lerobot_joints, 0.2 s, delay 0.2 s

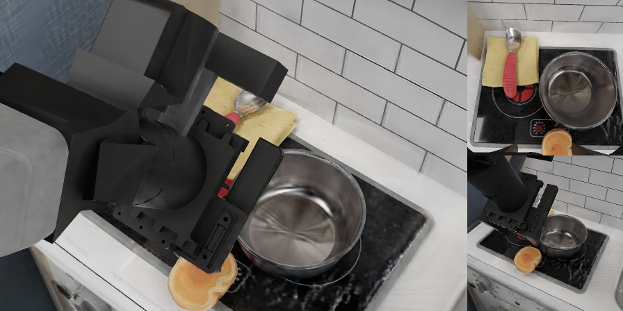R joints 8 82 51 -25 5 5, 319 37 73, 55 0 -84, 2 -100 2, 68. Camera 102 -170 596, 46 34 -82, 60 -80 0
{"j1.pos": 8.3, "j2.pos": 82.2, "j3.pos": 50.6, "j4.pos": -25.3, "j5.pos": 4.6, "j6.pos": 5.3, "grip.pos": 91}

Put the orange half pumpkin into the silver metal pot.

{"j1.pos": 5.4, "j2.pos": 78.0, "j3.pos": 45.3, "j4.pos": -23.1, "j5.pos": 2.9, "j6.pos": 3.7, "grip.pos": 100}
